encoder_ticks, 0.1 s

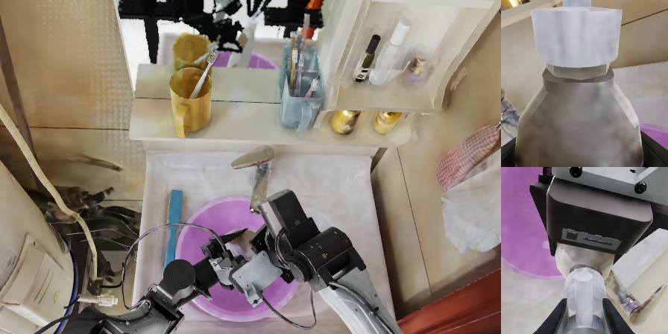R joints 32 84 92 -73 1 -104, 280 -78 254, 37 22 -90, 61 68 41, 23. L joints -37 97 30 65 20 25, 316 -56 166, 55 -83 -3, -77 -50 -41, 65. Camera -8 28 1058, 50 -9 -86, -3 -100 9
2411,3002,3099,1216,2056,859,23,1632,3157,2392,2791,2271,2328,65

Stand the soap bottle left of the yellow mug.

2413,3005,3094,1219,2060,861,9,1632,3157,2394,2796,2282,2332,42
